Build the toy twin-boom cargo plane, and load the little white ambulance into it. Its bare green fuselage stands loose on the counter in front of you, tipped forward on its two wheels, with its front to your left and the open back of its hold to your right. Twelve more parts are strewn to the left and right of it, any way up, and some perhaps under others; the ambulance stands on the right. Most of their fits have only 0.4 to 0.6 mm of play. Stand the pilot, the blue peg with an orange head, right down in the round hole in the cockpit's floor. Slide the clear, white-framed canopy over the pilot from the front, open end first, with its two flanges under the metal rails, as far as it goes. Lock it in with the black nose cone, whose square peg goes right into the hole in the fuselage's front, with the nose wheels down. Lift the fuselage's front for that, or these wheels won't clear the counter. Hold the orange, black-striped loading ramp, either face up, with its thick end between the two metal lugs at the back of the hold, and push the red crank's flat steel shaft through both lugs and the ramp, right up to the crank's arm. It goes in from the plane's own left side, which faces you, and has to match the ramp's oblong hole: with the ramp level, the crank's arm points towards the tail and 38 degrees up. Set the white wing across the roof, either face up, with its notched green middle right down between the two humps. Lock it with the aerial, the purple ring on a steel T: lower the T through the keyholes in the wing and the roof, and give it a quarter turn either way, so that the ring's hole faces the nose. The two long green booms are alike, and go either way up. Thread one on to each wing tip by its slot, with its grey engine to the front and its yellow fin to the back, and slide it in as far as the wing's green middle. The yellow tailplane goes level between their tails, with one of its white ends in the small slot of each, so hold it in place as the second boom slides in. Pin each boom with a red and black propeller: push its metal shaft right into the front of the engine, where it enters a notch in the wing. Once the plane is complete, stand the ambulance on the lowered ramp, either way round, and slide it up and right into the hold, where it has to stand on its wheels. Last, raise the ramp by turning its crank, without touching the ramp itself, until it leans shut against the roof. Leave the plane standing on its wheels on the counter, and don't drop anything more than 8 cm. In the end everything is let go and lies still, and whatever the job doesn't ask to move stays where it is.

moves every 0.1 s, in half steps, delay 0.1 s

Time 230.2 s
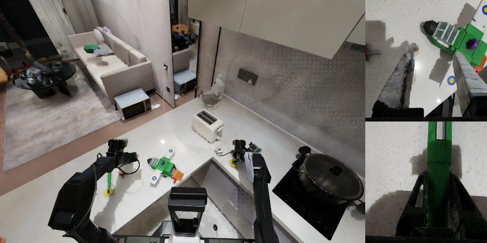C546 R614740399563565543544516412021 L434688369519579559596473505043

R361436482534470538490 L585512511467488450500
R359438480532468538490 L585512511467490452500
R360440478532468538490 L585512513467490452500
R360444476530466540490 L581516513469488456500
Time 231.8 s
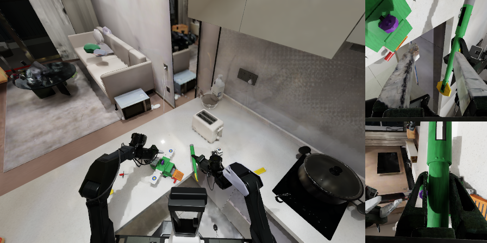C546 R510711380432527568522596484021 L467697375560572534561431539043

R360474470508454532490
R368478470508454528490
R374484471505456524490
R409494479503470516490
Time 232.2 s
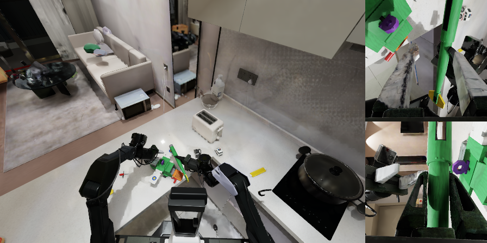C546 R485704375410508544505600493021 L468697375560572534561431539043

R439500486503480510490
R471504492500490504490
R488500499
R496498500
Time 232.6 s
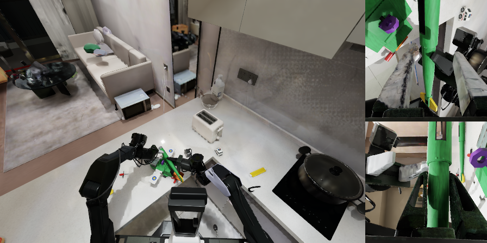C546 R475704372405502532500600494021 L468697375560572534561431539043

R496496500
R496494500
R496494500
R498496500
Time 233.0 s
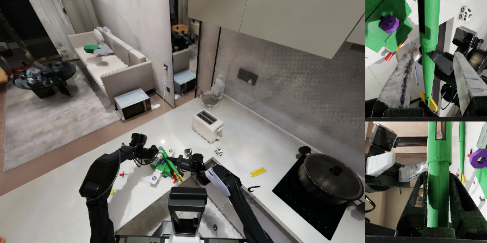C546 R475704372405502532500600494021 L468697375560572534561431539043

hold
hold
L504506502498498504500
L508510504496498506500
L518522507494500508500
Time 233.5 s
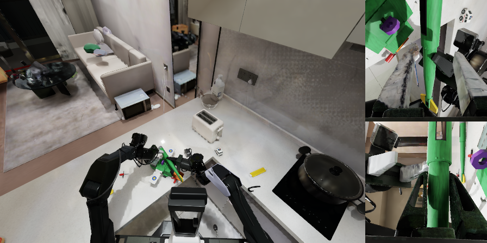C546 R475704372405502532500600494021 L468698375559573534561432540043

L523530511494500508500
L525534511496500504500
L521530509
L517524509
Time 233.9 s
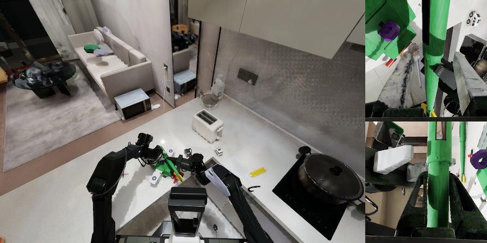C546 R475704372405502532500600494021 L472703377555577533564436542043

L517522509
L512516505
L508512504
L504504502
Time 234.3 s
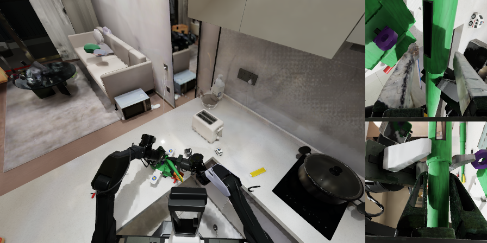C546 R475704372405502532500600494021 L474707379555577532564436542043

hold
hold
hold
hold
L500500500500500500470
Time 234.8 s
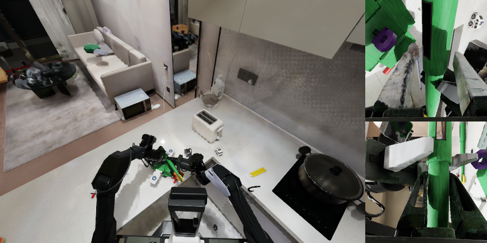C546 R475704372405502532500600494021 L475708379555577532564436542043

L500500500500500500470
L500500500500500500481
L498500500500500500488
L498500500500500500488
